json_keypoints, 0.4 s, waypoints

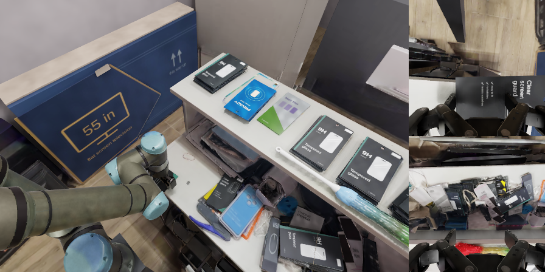R 370 -360 415, 48 -2 -88, 2 100 -2, 88. L 322 425 19, -2 10 -99, -14 99 10, 87. Camera 151 -1 913, 42 41 -81, 70 -71 0
{"right": {"points": [312.3, -357.0, 520.4, 368.8, -413.3, 415.9, 370.5, -305.7, 414.2]}, "left": {"points": [323.8, 413.3, 137.9, 314.2, 478.4, 24.0, 328.8, 372.5, 13.0]}}

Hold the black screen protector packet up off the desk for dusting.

{"left": {"points": [323.4, 414.1, 162.3, 313.9, 479.4, 48.6, 328.5, 373.6, 37.3]}}
